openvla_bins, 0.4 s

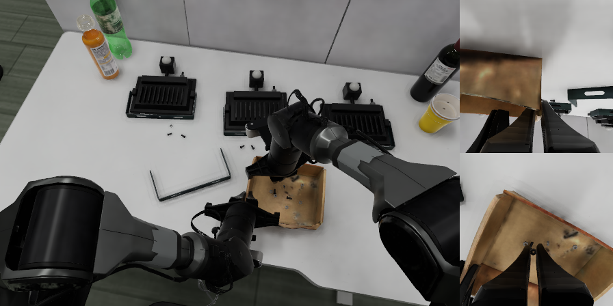R 102 50 701, 0 45 89, 96 -26 13, 6. L 36 98 685, 18 -32 93, -98 -12 15, 6. Camera 705, 0 -45 -89

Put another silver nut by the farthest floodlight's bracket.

117 116 124 134 124 129 2 128 128 128 128 128 128 8
